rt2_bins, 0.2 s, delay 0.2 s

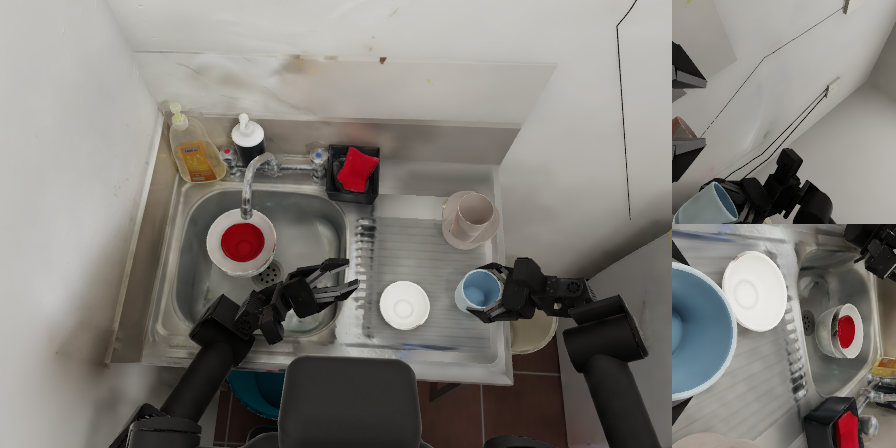R 380 -261 228, 21 77 -61, 97 -26 0, 79. L 370 3 318, 32 -88 33, -66 -46 -59, 38. Camera 43 15 1332, 39 2 -92, 6 -100 1

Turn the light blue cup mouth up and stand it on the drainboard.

0 128 128 118 132 133 128 166 128 128 128 128 128 128 163
